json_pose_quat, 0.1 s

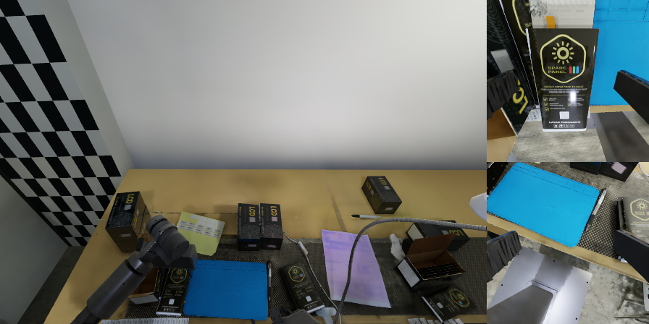R 275 -86 144, 58 22 -79, 37 -93 0, 96. L 423 230 100, 0 0 -100, -6 -100 0, 96. Base. Camera 59 0 953, 75 -1 -66, 0 -100 1
{"right": {"position": [0.275, -0.086, 0.144], "rotation": [0.059, -0.928, -0.177, -0.322], "gripper": 0.096}, "left": {"position": [0.423, 0.230, 0.100], "rotation": [0.002, 1.000, -0.029, -0.002], "gripper": 0.096}, "base": [0.000, 0.000, 0.000]}

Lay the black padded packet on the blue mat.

{"left": {"position": [0.426, 0.232, 0.099], "rotation": [0.000, 1.000, -0.029, -0.002]}}
